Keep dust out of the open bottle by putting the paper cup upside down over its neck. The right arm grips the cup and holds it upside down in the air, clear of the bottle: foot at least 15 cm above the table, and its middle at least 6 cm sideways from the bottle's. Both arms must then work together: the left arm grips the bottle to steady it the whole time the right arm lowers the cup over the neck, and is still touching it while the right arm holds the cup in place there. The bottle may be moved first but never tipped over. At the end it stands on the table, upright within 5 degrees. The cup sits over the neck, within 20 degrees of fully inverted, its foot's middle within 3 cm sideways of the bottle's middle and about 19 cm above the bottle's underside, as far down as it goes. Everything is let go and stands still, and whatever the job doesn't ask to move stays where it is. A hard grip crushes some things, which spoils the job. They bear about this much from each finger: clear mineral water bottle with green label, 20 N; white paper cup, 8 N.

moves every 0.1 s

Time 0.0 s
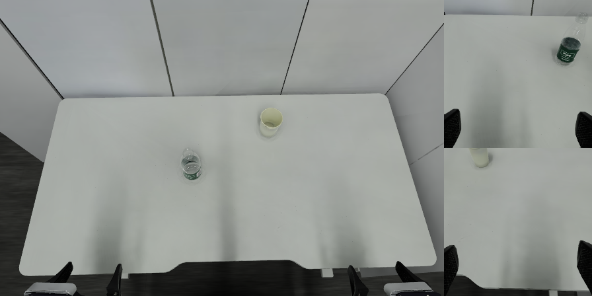C564 R582669260495555583600502505100 L431666261506554584600498493100

R500502506498500499500 L500502505500501501500
R500505513496499498500 L499505510499502502500
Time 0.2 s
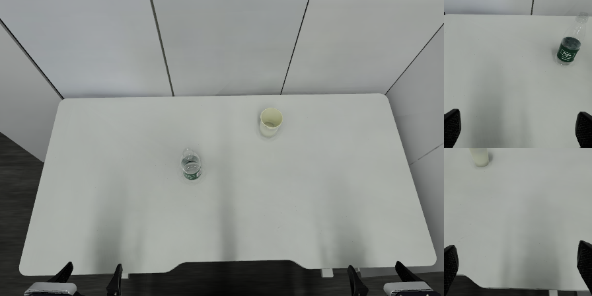C564 R582670260495556582600502505100 L431667262507554584600498493100

R498511531493497493500 L499511524499505506500
R498515546491496489500 L500516537499507509500
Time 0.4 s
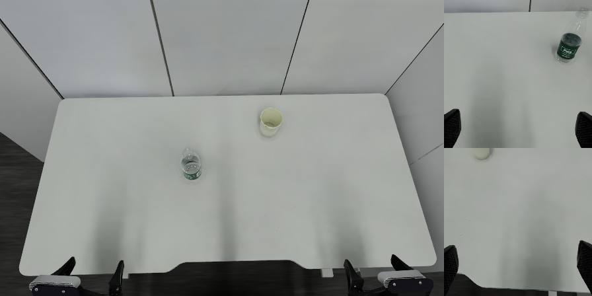C564 R581672265495562579600499507100 L431669265508556583599501490100

R494520562492493484500 L504520548502511515500
R490522571494490481500 L507523553504514519500
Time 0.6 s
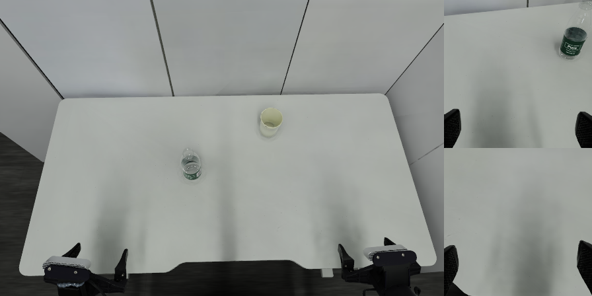C564 R580676275498567574599491511100 L432674273508557582598509484100

R485524575498486482500 L512523552507517522500
R481524576501484484500 L516522548508519522500
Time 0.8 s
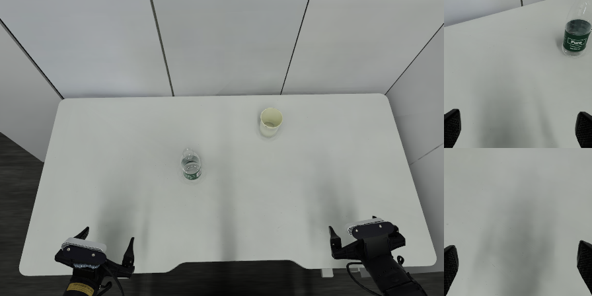C564 R578679285500570572597484516100 L433678279508557582596518478100

R479525575504482490500 L522523545508521520500
R477524575505482496500 L527524544506523518500
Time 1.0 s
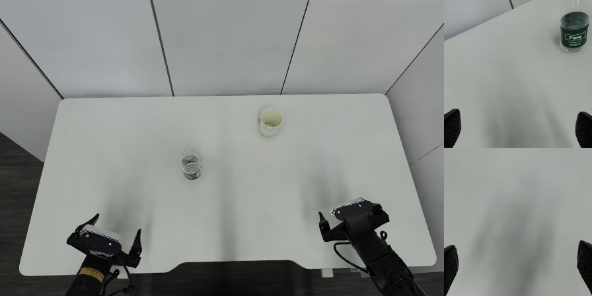C564 R575687299497571571593476528100 L436683288511556582588533466100

R475522577507481504484 L531525544504524511484
R483512553506487504484 L524516531502518504484
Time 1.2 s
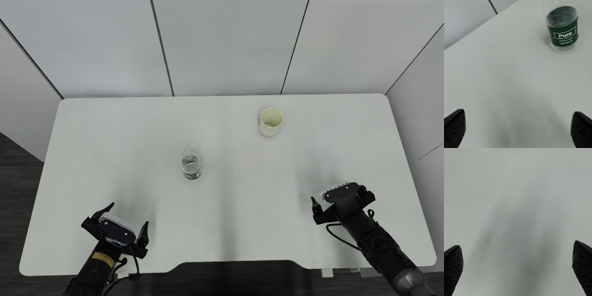C564 R571691311490569572590476536088 L440688295517556581580540456088

R481513552506486508492 L527519530499519497493
R479518558506484512500 L529524532495521490500
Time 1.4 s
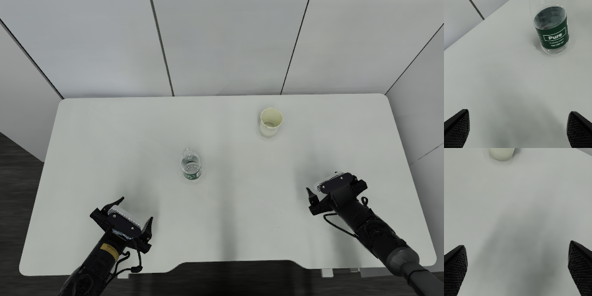C564 R569693316484568572589478540084 L442691298522557579577540450085

R476523569508481518500 L533525539495523484500
R474523570510478522500 L533519540496522478500
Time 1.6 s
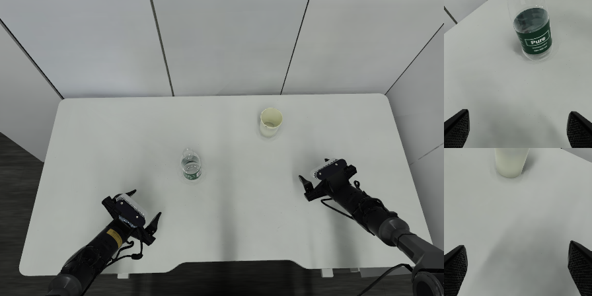C564 R565699331468562572586487550084 L449698305539560570571529436085

R473523568511477525500 L530517537497520476500
R475521562512476526500 L526515533498518475500
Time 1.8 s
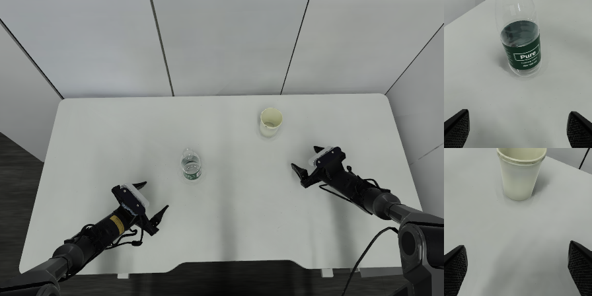C564 R561704342451552570580496560084 L453702311554556564567518428085

R476520556513475525500 L523515530498517474500
R481515544513478521500 L519512524499515477500
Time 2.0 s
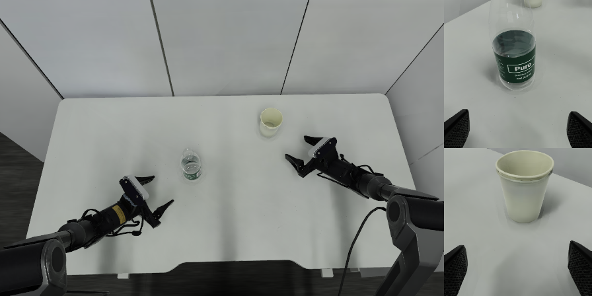C564 R558708350439543567574501567084 L456705315563550559563510423085

R484512533512481517500 L516509519500513480500
R490507520510487511500 L511505512501509485500
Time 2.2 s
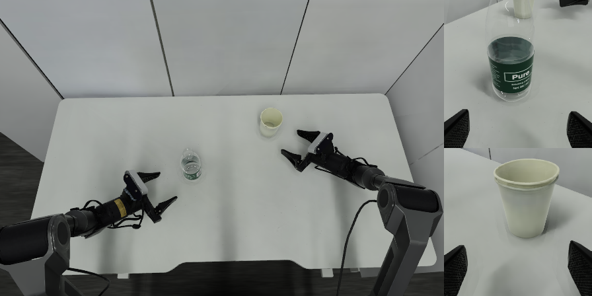C564 R554712358426530561564503577084 L459708319574542552557502418085

R494503513507491507500 L507502508501506489500
R498500506504495504500 L504499505501503493500
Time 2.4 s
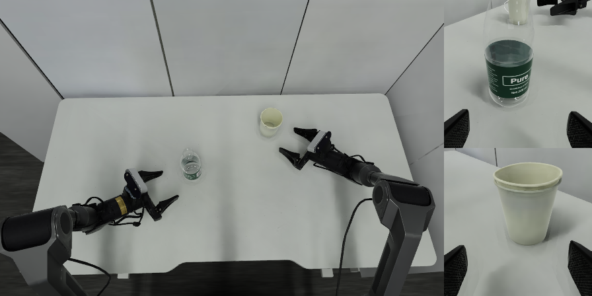C564 R553713360423525558561503579084 L461708320578538550554500416085

R501499503502497502500 L502498503500502496500
R502499501 L501497502
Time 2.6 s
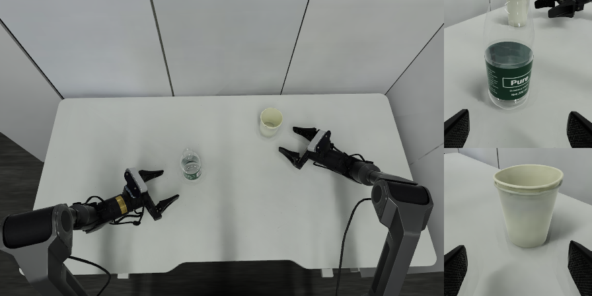C564 R553713360422524558560503580084 L461708320578537550554499416085

R502499500 L501497502
R502499500 L500498502
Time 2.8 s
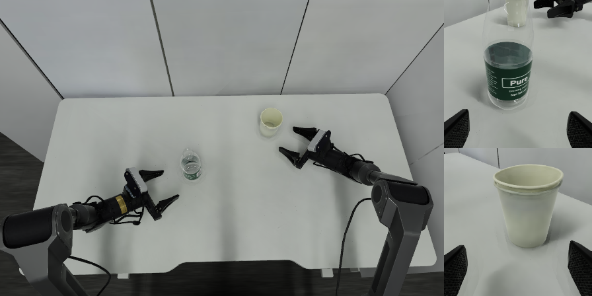C564 R553713360422524557560503580084 L461708320579537549553499415085

R502499500 L500498502
R502499500 L500498501
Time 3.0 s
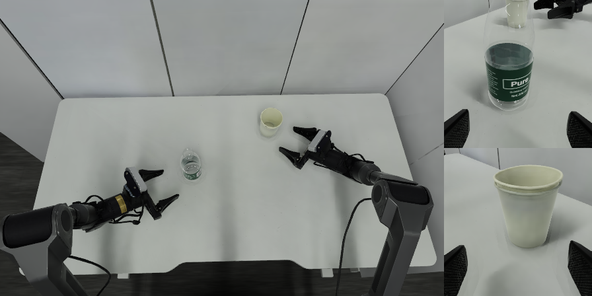C564 R553712360421524557559503580084 L461708320579537549553498415085

hold
hold
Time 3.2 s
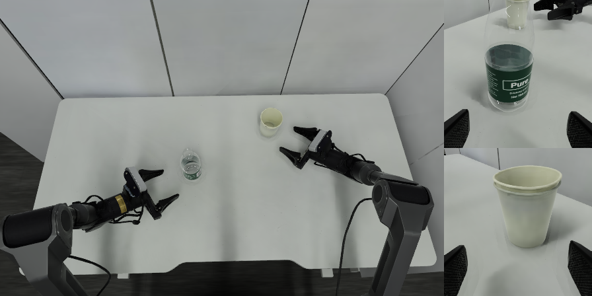C564 R553712360421523557559503581084 L461708320579536549553498415085

hold
hold
R497501506 L504501506
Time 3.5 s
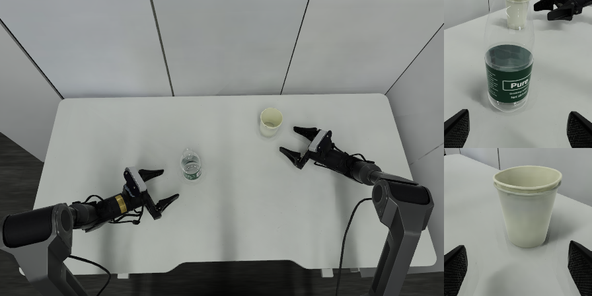C564 R553712360421523557559502581084 L461708321579536549553498415085

R493502512 L508502512501500499500
R484504520 L517506521502499498500
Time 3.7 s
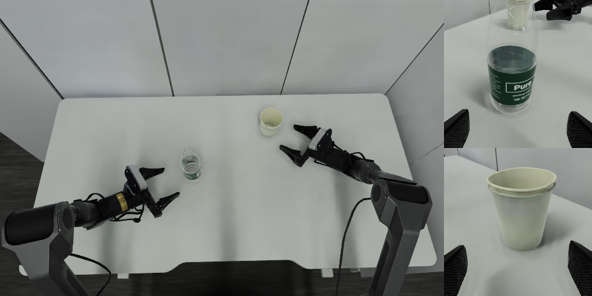C564 R553712363421522557559502581084 L462709323580535549553498415085

R476507525 L526508527502499497500
R469510527 L531510529503499497500
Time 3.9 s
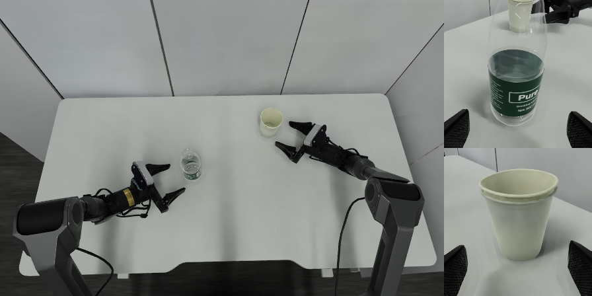C564 R549714366420522556558502581084 L466711327580534549553497415085

R467511528 L533510529503499496500
R472509524499502500495 L530509524503499497495
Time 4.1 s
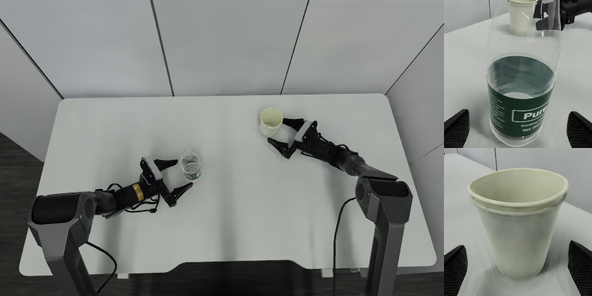C564 R543716371420523556557502582083 L472713331581531550553497415083

R477507521499503500495 L526507519503499497495
R485505515499503500495 L519504513503499498495
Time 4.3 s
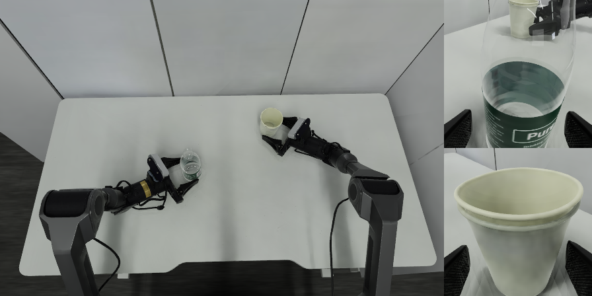C564 R540717373420523556557502582079 L476714334581530550553496415079

R489503511499503500495 L513502509503499499495
R494501507499502500495 L507500506502499500495
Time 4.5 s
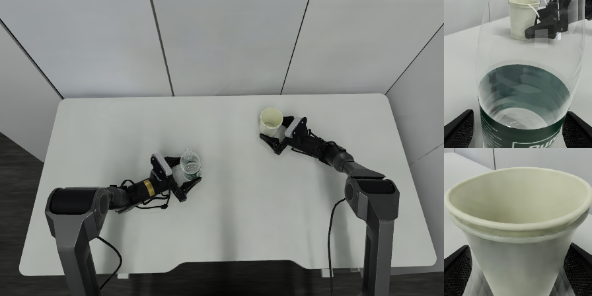C564 R538717374420523556558502582076 L477715335581529551554497416076

R498501505499502500495 L504499504502500500495
R499500504500502500495 L503498502501500500495
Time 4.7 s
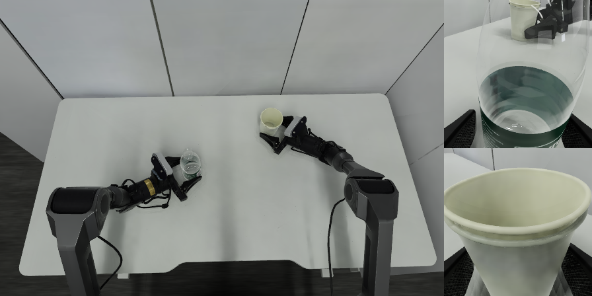C564 R538717375420523556558502581073 L477715336581529551554497416073

R500500504500502500495 L503499501501500500495
R499500503500502500495 L503499501501500501495
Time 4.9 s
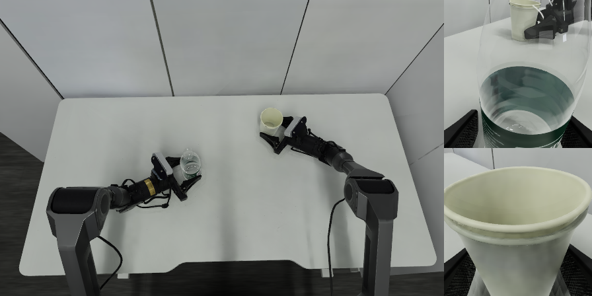C564 R538718375420523556558502581069 L478715336581528551554497416069

R499500503500502500495 L502499501501500501495
R500500503500502500495 L502499501501500501495
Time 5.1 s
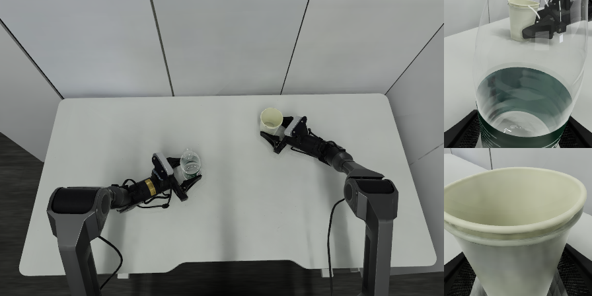C564 R538718375421523557559503581065 L478715336582528550553497415065

R499500502500501500495 L501499501501499501495
R499500501500500500495 L500499501501499500495
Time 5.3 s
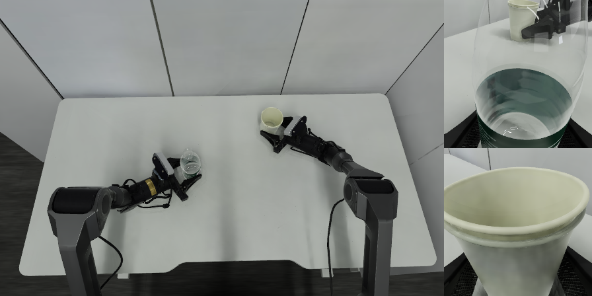C564 R538718376421523557560503580063 L478715336581528551554497416062

R499500500500500500495 L500499501500500500495
hold
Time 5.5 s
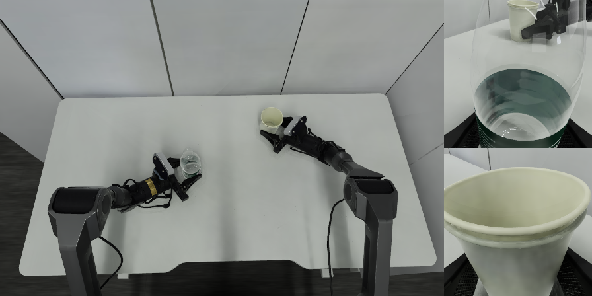C564 R538718376421523558560503580061 L478715336581528551554498416061

hold
hold
R500500500500500500495 L499500500500500500508
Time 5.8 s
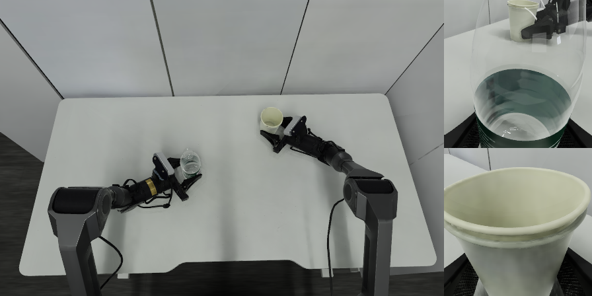C564 R538718376421523558560503580061 L478715336581528551554498416061

R500500500500500500508
hold
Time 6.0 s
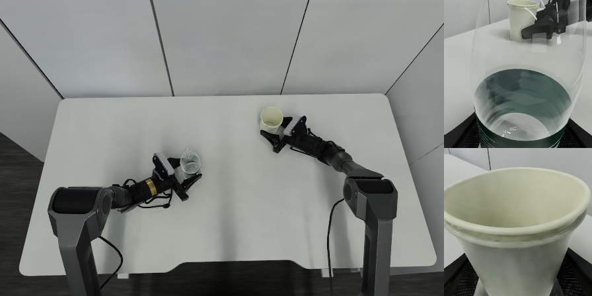C564 R538718376421523558560503580061 L478715336581528551554498416061

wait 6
R500495500 L500497500
R500490499 L500493500
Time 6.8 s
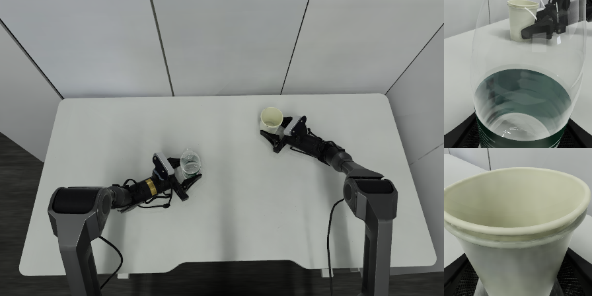C564 R538718376421523558560503580061 L478715336581528551554498416061

R500479500504499498500 L496488504
R499468500508498496500 L491482509
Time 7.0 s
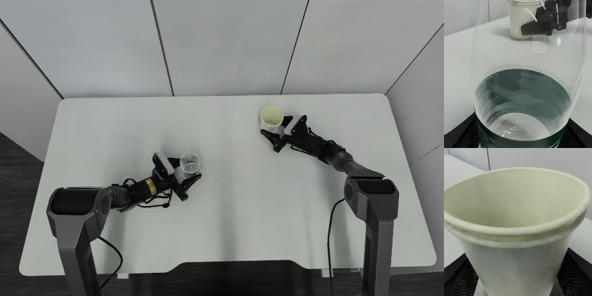C564 R538716376422523558560502580061 L478715336581530550554497416061

R496458500520495489500 L480482520
R493455499530492483500 L472483530
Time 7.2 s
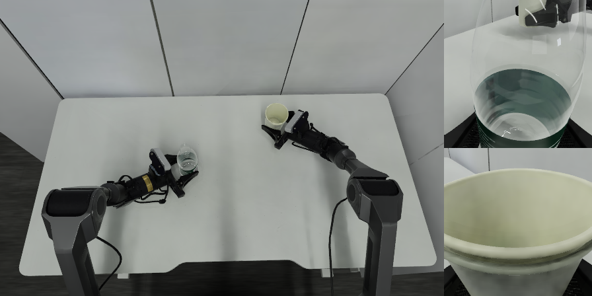C564 R538710377422521559559495580060 L476714338581531550553497415061

R488456498537491479500 L471489531
R485458496539490479500 L473496527
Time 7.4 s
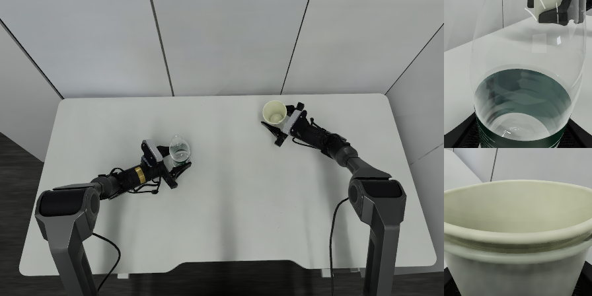C564 R536701377421518559551466579059 L469711345581529551554498416061

R480460495540490479500 L482506517
R477460494541490480500 L490512510
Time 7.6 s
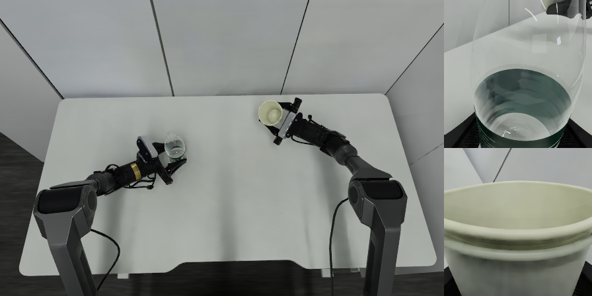C564 R533696376420516558541444572059 L466713348581530551554498416061

R474459494542490481500 L496510505
R472456494543490482500 L499505503
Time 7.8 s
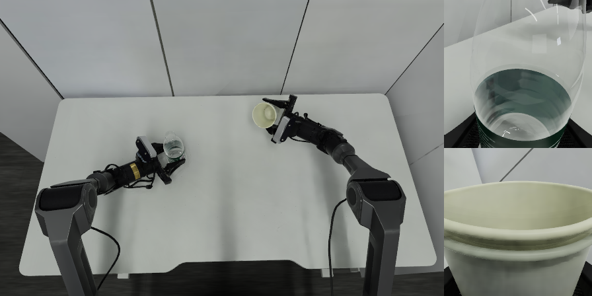C564 R528691376418512556529424559059 L465715349581530551554497416061

R470456494543490484500 L500501501
R469457493543491484500
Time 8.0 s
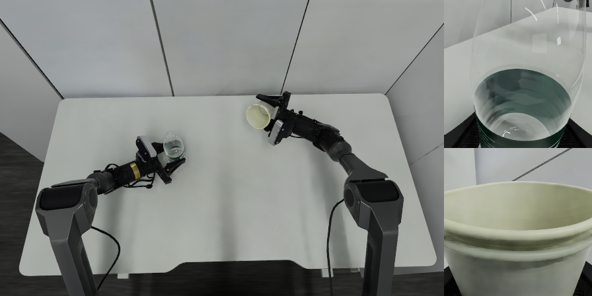C564 R523686375416508553517410541059 L465715349581529551554497416061

R466460492543491485500
R465462491544492486500
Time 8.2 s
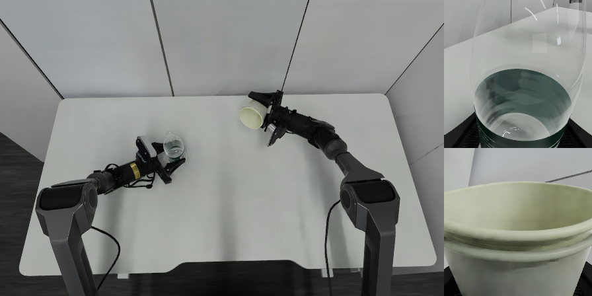C564 R519682374414505551509404525059 L465715349581529551554497416061

R463464491544493487500
R463466490544493487500
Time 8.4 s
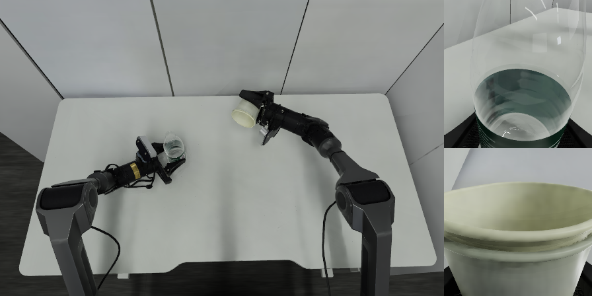C564 R513677373412501548499400500059 L465715349581529551554497416061

R462471490544494488500
R462476489544495489500
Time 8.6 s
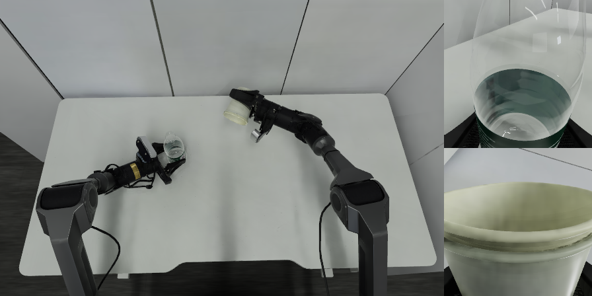C564 R505671372410495543490405469059 L466715349582528551553498415061

R461480489544496490500
R461482489544497491500
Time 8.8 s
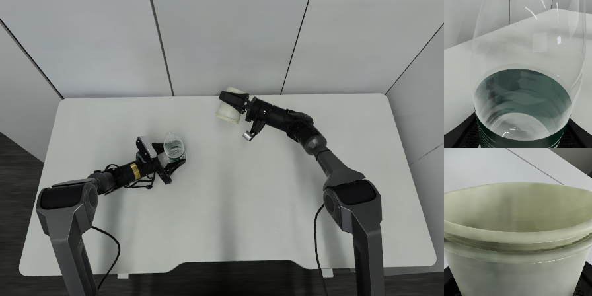C564 R498669370408491539485417446059 L466715349582528551553498415061

R462484488544498491500
R463485488544499492500
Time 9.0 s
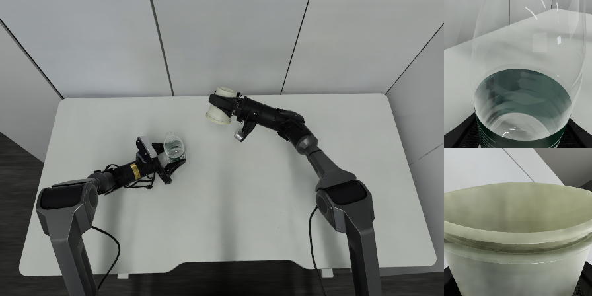C564 R491667368407487535482434427059 L466715349582528551553498415061

R464487488544500493500
R465489488545501493500
